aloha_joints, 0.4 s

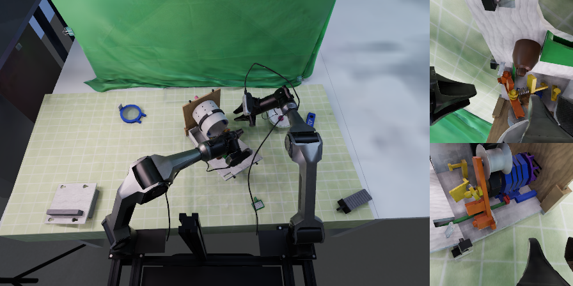R joints 1 141 -114 50 64 -115, 498 -105 57, 7 75 -65, 98 7 19, 28. L joints -59 119 -97 34 57 74, 347 -50 97, 53 2 -85, -49 83 -29, 19. Camera -136 -10 934, 49 0 -87, 1 -100 0
[-1.026, 2.074, -1.687, 0.597, 0.997, 1.295, 0.20, 0.017, 2.459, -1.982, 0.872, 1.124, -2.016, 0.29]

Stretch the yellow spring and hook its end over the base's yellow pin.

[-0.999, 2.110, -1.687, 0.610, 0.966, 1.288, 0.19, 0.017, 2.459, -1.982, 0.872, 1.124, -2.016, 0.28]
